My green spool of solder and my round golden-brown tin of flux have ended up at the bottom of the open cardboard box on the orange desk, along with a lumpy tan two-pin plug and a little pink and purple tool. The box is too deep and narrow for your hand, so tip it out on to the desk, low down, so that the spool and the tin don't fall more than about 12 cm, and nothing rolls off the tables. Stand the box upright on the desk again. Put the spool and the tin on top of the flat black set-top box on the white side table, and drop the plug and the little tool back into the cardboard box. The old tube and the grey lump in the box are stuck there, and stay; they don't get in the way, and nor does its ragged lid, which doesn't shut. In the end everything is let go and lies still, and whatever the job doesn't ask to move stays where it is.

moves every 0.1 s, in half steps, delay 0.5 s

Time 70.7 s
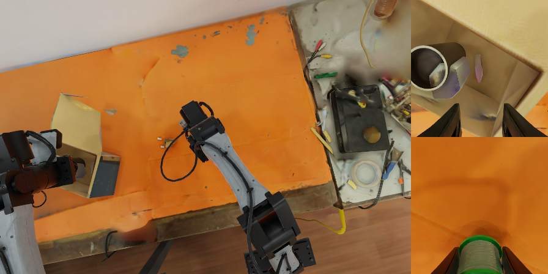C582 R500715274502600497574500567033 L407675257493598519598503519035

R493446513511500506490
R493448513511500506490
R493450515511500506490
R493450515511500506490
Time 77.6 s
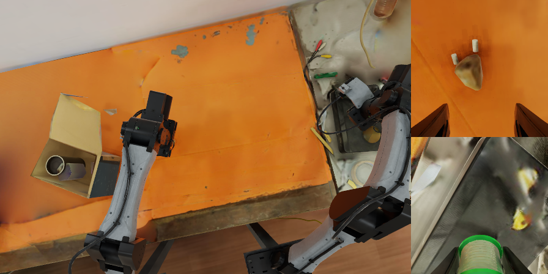C582 R614701300512598518575480563034 L467703279503600508520492598053

R505526503 L495502493
R504524501 L495500497
R502522502 L497500497
R500524502
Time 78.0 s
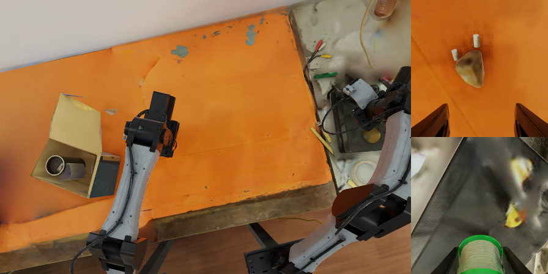C582 R616703300512598518574479564034 L469704278503600506520493598053

R500522502
R498518502
R500514502
R500510502
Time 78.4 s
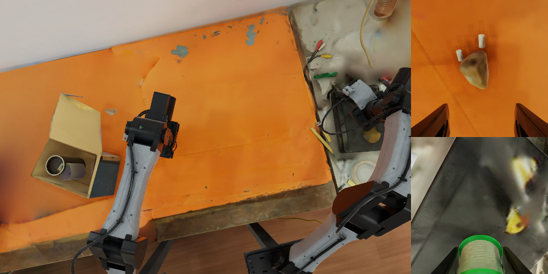C582 R616706301512598518574479564034 L468704278503600505520495598053

R498510502
R498510500
R498510500
R498508500
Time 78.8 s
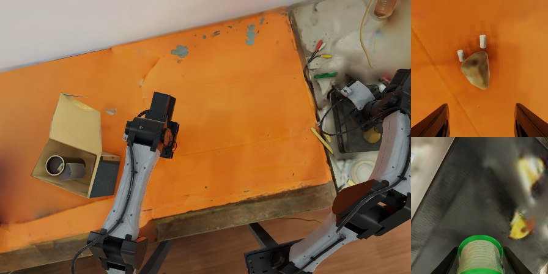C582 R617708301512598518574479564034 L468704278502600505520495598053

R498506500
hold
hold
hold
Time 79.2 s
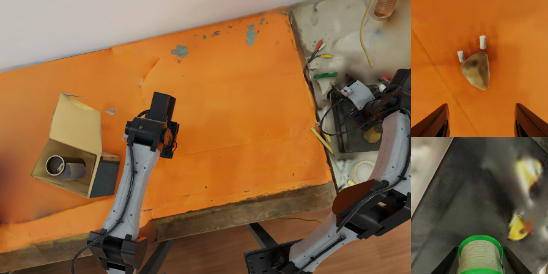C582 R617708301511598519574479564034 L468704278502600505520495598053

hold
hold
hold
hold
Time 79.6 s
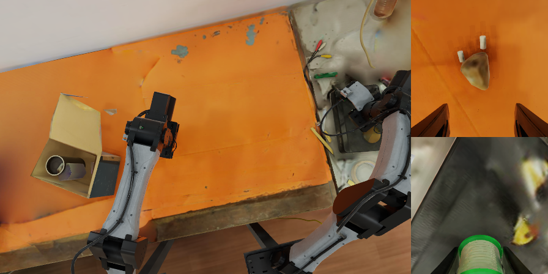C582 R616710301510598519574480564034 L468704278502600505520495598053

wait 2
R500498500500500500518 L492528498
R500498500500500500518 L483554494
R500498500500500500516 L486574497
L492562517511502498500
R500478500 L499532534519502496500
R500460500 L501520535519502496500
R500430500 L500504529515500497500
R498412498 L499496524513500499500
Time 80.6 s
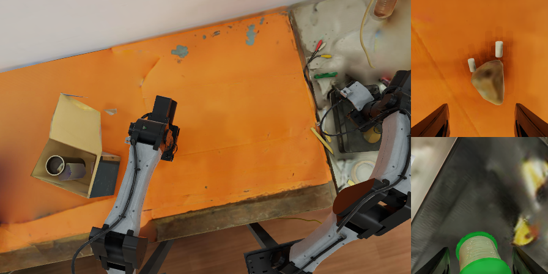C582 R616710301510598519574480564050 L467715273500600497520503598053

R496436491 L498496520511500498500
R493476484493500505500 L498496520511500498500
R490510479489500506500 L498496520511500498500
R491516484490500506500 L498496520511500498500
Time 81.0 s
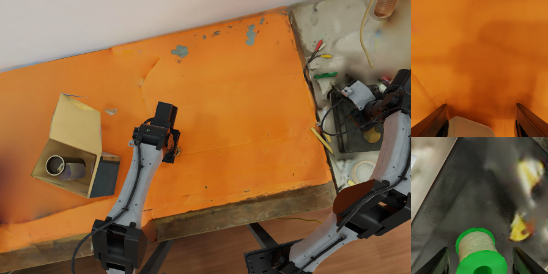C582 R617705302510597520574479564050 L467721274501600500520500598053

R496512491493500503500 L498496520509500498500
R497510493 L498496520509500498460
R499508496 L499496516507500497460
L500498508504500499466
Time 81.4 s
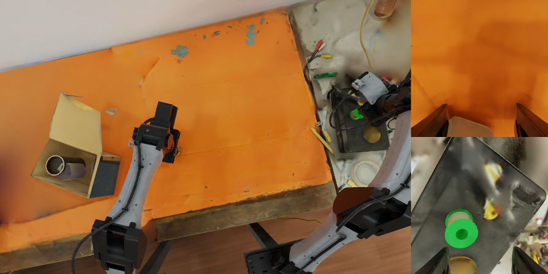C582 R617695302511597522574477563050 L467721274501600500520500598053

L501498494498502502486
R502494502 L501498484494502501500
R502494502 L501498484492502500500
R502496502 L501498484494500501500
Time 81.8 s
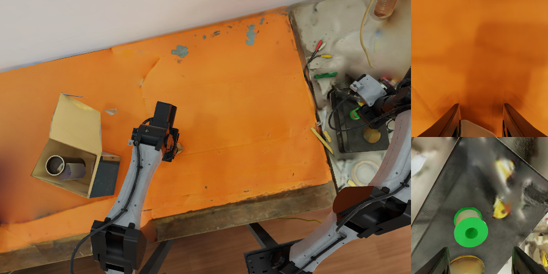C582 R616697301510598519574480564050 L467721278502600506520494598014

R502496502 L501498486494500501500
R502496502 L501476486494500501500
L499456484
L502454492
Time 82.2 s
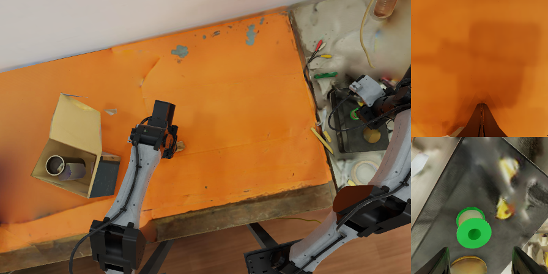C582 R616697300509598518574481564050 L466721279502600508520492598000

L503446503
L503444507
L502440509507500497500
L502440511509500498500
